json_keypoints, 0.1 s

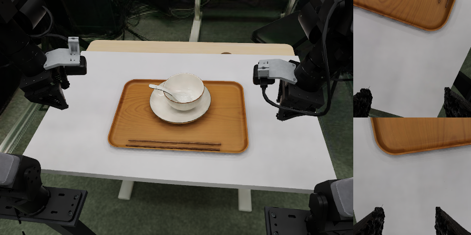R 217 -234 133, 5 23 -97, 99 -13 2, 48. L 205 268 158, 7 -19 -98, -94 -34 0, 70. Camera -167 -67 560, 62 12 -78, 11 -99 -6
{"right": {"points": [211.1, -261.4, 249.8, 183.5, -229.4, 132.5, 251.0, -238.2, 134.0]}, "left": {"points": [196.9, 290.8, 275.5, 162.6, 252.4, 158.1, 247.2, 282.6, 157.9]}}

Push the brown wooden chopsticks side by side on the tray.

{"right": {"points": [208.9, -283.8, 262.9, 166.6, -249.3, 146.9, 256.7, -257.0, 146.9]}, "left": {"points": [196.8, 290.8, 275.4, 162.4, 252.4, 158.2, 246.8, 282.5, 157.8]}}
